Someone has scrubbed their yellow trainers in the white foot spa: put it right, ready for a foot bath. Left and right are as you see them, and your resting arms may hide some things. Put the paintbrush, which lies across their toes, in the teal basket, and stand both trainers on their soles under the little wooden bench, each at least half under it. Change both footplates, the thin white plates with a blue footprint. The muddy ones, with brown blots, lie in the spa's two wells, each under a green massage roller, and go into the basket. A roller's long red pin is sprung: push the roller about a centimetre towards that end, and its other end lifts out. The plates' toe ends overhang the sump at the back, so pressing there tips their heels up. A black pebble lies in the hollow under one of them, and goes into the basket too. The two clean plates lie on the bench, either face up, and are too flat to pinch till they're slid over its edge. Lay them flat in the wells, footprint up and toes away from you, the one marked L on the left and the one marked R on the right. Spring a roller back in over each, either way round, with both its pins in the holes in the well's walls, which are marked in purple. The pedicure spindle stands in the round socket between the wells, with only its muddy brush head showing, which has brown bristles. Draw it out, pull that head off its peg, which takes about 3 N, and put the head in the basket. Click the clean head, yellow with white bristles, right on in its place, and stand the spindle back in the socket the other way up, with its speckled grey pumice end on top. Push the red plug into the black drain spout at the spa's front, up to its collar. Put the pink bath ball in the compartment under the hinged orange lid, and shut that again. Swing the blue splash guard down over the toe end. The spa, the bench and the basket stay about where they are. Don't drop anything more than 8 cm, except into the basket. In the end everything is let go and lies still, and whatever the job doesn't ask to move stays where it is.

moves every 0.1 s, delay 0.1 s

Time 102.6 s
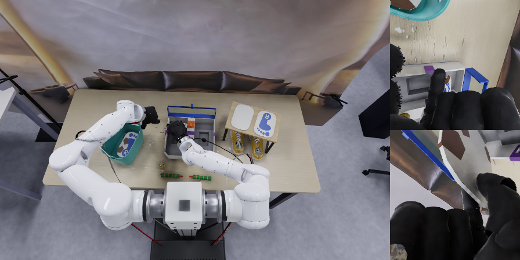C560 R473776411476585547521552417004e571747328 L435767411471595488564529572043e380703326

R496473503503499502499 L486501470500492490500
R496480502503499502499 L486501470500492491500
R496484502503500502499 L486502468500492490500
R497488502503500502499 L487503470500493491500
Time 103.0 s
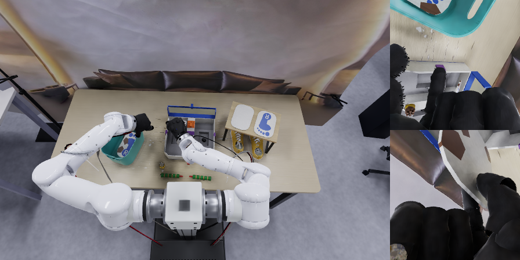C560 R473771411475584547521553418004e572746330 L430768398487598485558520579039e372701311

R496487502503499502499 L485503470499492491500
R496487502503499502499 L486503468499491490500
R496488502503500502499 L485504470499492491500
R497491501 L486505469499492491500
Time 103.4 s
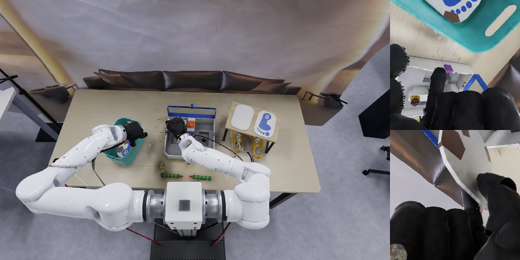C560 R473770411475584548521553418004e572746330 L424769386502599484551513585039e368696296

R497494500 L485504468500491491500
R499496500 L485504469499492492500
R499498500 L485505469499492491500
L485504468499491490500
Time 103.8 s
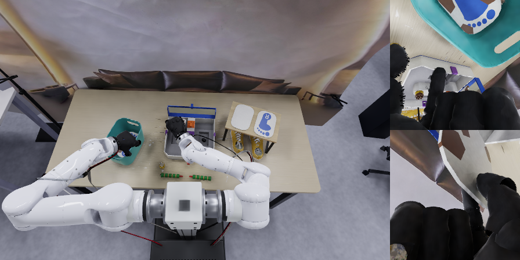C560 R472768412474583549520555419004e572746330 L419771374517597485543507590039e367689283

L485505469499491491500
L487504474499493493500
L489504478499494494500
L491503482500495495500e504485492
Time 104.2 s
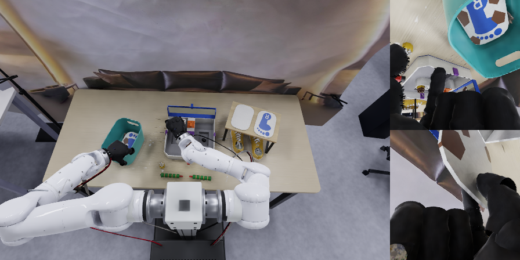C560 R472768412474583550520555419004e572746330 L414772362530594487534503594039e369682273

L493502485500495496500e503487495
L494502488499497497500
L495501492500498497500
L495501494500497498500
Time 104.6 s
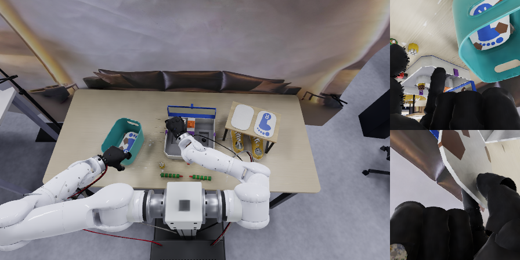C560 R472768412474583550520555419004e572746330 L412773356537592488529501596039e370678270

L495501495500497498500
L497500495
L496500494500498498500
L496500494
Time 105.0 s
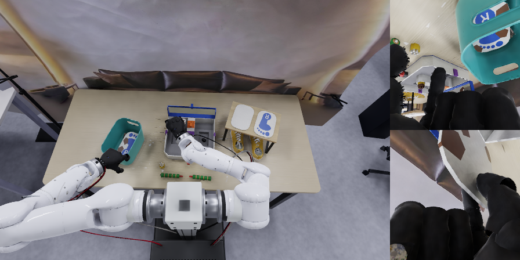C560 R472768412474583550520555419004e572746330 L411773353540591489527500596039e370677269

L497501497
hold
hold
hold
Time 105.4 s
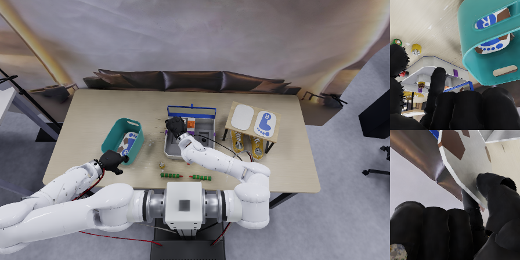C560 R472768412474583550520555419004e572746330 L410774352541591489525501597039e371676268

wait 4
R494495499500498498499 L500500494
R488490497499497497499 L500500487
R478480496499495496499 L500500478
R472474494500493495499 L500500473
R471473494500493495499 L500501471
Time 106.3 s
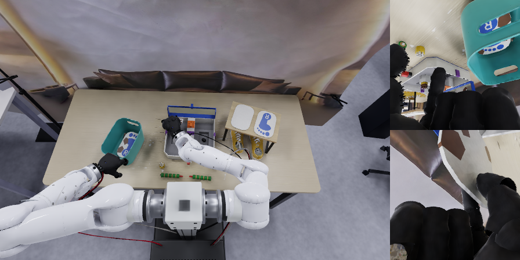C560 R466764410476585547527552419004e569744333 L410773346540591490526500597039e372673266

R472475494500493495499 L500501478
R471475494499493494499 L500500485
R470474493499493494499 L501500488
R481482496500495497499 L501500492
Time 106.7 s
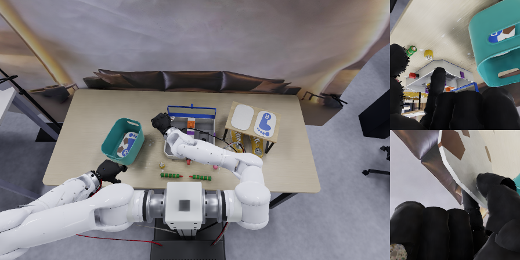C560 R455755407479588543539548422004e562740340 L410774339540591489526500597039e374669263

R481487496500496497499 L501500497
R474489494499495495499
R465483491500493495499
R480489495500496497499
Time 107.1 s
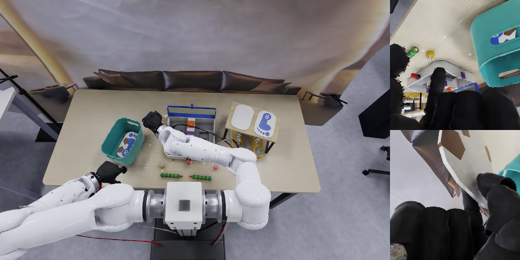C560 R445750404481589541547545424004e555737344 L410774337540591489525500597039e375669262

R480492494499497497499
R473495492499496496499
R463491488500494496499
R479495494500497497499
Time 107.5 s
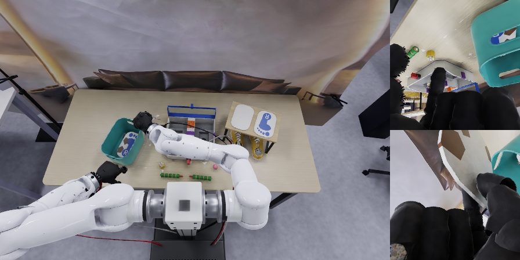C560 R435746400482590540554543427004e546734347 L410774337541591489526500597039e375669262

R479498494499497497499
R473501492499496496499
R464499487499495497499
R479499492500497498499
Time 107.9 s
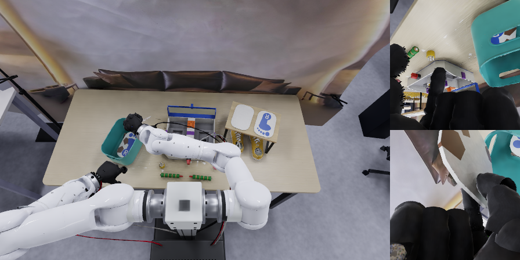C560 R424746396484591538559540430004e537731347 L410774337541591489525500597039e375669262

R479501493500497498499
R472502492499497497499
R465501487499496497499
R479501492500497498499
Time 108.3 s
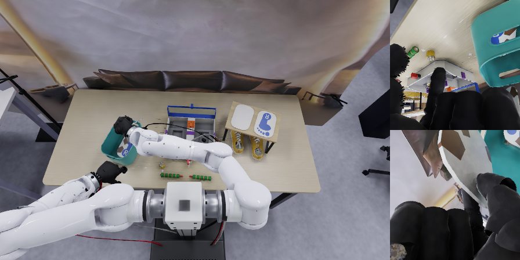C560 R413746392485592537563537432004e527729346 L410774337541591489525500597039e375668262

R482509494500497498499
R477517493499497497499
R476517491499497497499
R485525494
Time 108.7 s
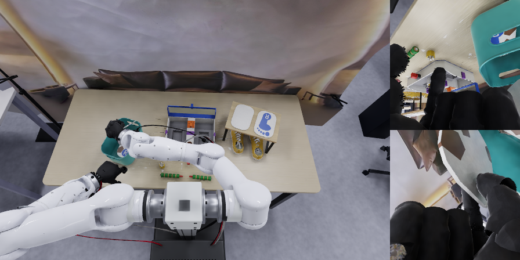C560 R404750389486592536567535435004e519727344 L410774337541591489525500597039e375668262

R493534497
R497529498499500498499
R499528498
R499530499
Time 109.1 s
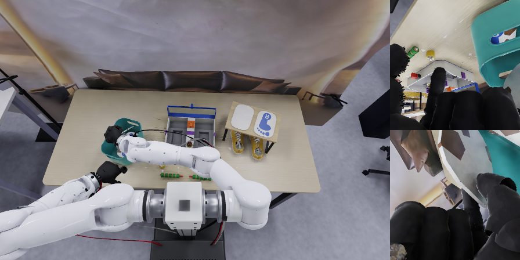C560 R401760387487593535568534436003e515728340 L410774337541591489525500597039e375668262

R502528499
R501523499
R500520500e498501498
R501521500e498501498
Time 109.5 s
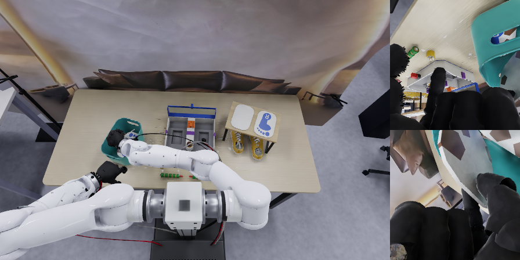C560 R400770387487593535568534435003e515731338 L410774337541591489525500597039e375668262

R501516501
R500512500
R500510499
R501509499
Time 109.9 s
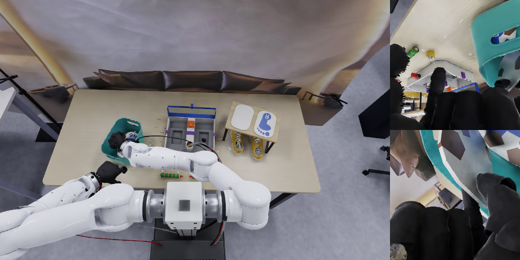C560 R401776387487593535569534436003e514731337 L410774337541591489525500597039e375668262

R501509499
R500509499
R500508500
R500506499
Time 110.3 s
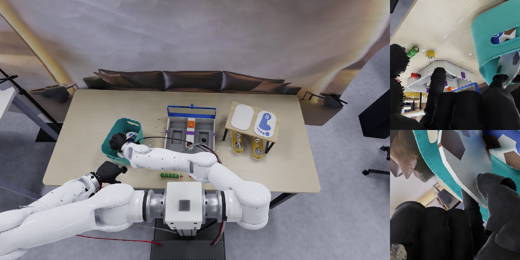C560 R401779387487593535569534436003e513732336 L410774337541591489525500597039e375668262

R501504500500500500535
R501503499500500500535
R501502500500500500519
R501502500
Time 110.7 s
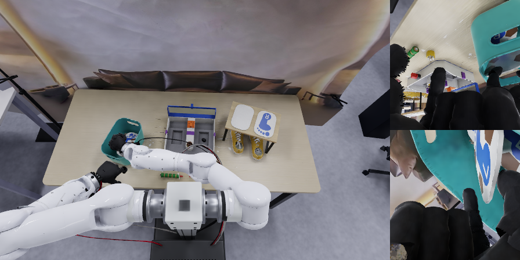C560 R400780387487593535569534436031e513732335 L410774337541591489525500597039e375668262

R501502500
R502502500
R502501501
hold
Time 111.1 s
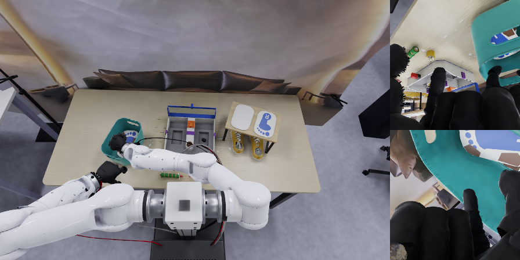C560 R401780387487593535569534436032e513732335 L410774337541591489525500597039e375668262

hold
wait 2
R501493497
R502485494
R507471492
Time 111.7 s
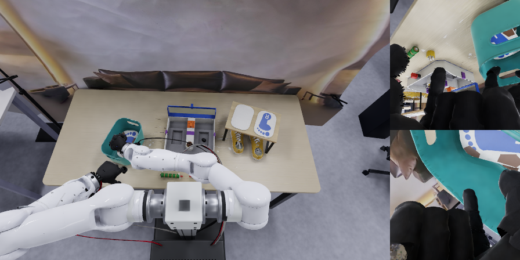C560 R401779386488593535568534435032e515732336 L410774337541591489525500597039e375668262

R513462492501501500500
R523474496503503501507
R530489499504504501507
R537500501503505500500
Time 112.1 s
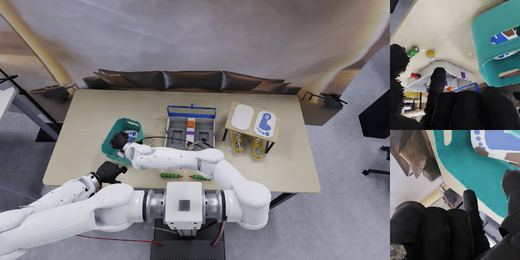C560 R409768385489592538566535434037e522733341 L410774337541591489525500597039e375668262

R521500499502503500500
R521500498502503500505
R529500499503504500505
R537502501503505500500
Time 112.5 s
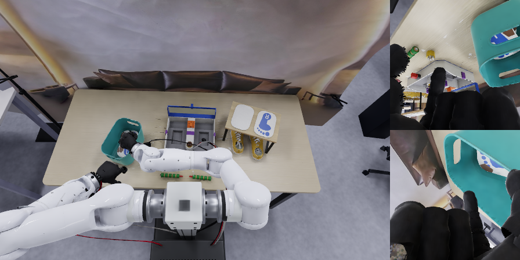C560 R420768385491590542562538431041e532735343 L410774337541591489525500597039e375668262

R521501499
R521501498501502500506
R529500499503504500506
R537502501503506500500
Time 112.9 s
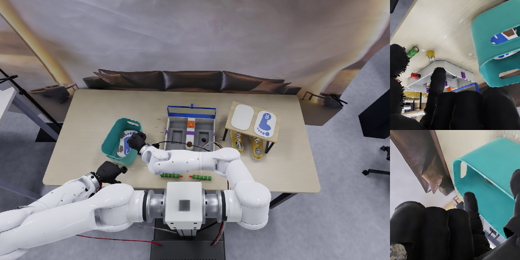C560 R431768386494589545558540429045e541737344 L410774337541591489525500597039e375668262

R521501499
R521501499501502500506
R530500500503504500506
R538502501503506500500
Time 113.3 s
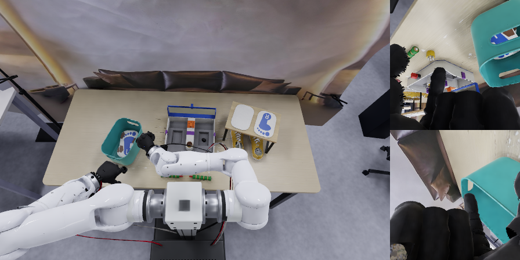C560 R443768387496587549554543427050e550738344 L410774337541591489525500597039e375668262

R521501498501503500500
R521501499502502500505
R529500500503504500505
R538503500502506500500
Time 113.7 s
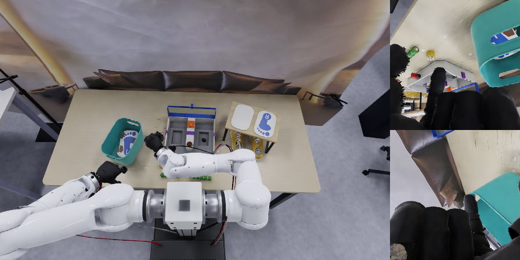C560 R454768388499585552550546426054e558738343 L410774337541591489525500597039e375668262

R521501498501503500500
R521502499502503500505e517504491
R529501500503504501505e523504488
R538504501502505501500
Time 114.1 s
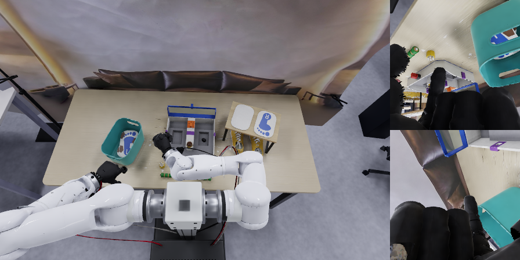C560 R465769388502583555545549425057e567738340 L410774337541591489525500597039e375668262

R522501500501503501500
R522501499501503501500
R529501500502504501500
R538504501502506501500
